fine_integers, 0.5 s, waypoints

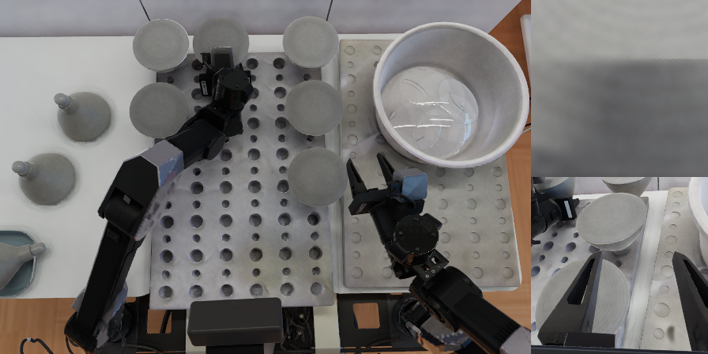R 285 -192 189, 93 24 -29, 19 -96 -20, 56. L 557 69 43, 91 8 -40, 7 -100 -2, 52. Camera 126 -9 868, 20 -1 -98, -2 -100 1
28528,-19212,18885,-23232,-520,-16766,5598,55750,6910,4333,-25762,-753,-16916,5204

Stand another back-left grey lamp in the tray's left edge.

28534,-19217,18904,-23207,-505,-16777,5677,53622,6883,5202,-25770,-716,-16812,5678
